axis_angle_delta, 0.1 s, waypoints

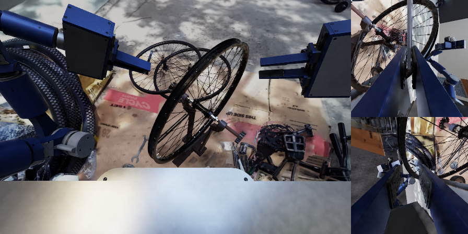R 425 -209 651, 23 93 -30, -15 -27 -95, 26. L 459 81 623, 7 -89 -46, -13 -46 88, 6. Base. Camera 120 2 918, 54 0 -84, 0 -100 0

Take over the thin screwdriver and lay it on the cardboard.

right position: 0.3 -2.4 -5.1; rotation: -0.88 0.34 -0.33 4.9; gripper: 3.6
left position: 1.0 2.9 -4.6; rotation: 0.96 -0.22 -0.19 12.5; gripper: 0.0
base: 0.0 0.0 0.0
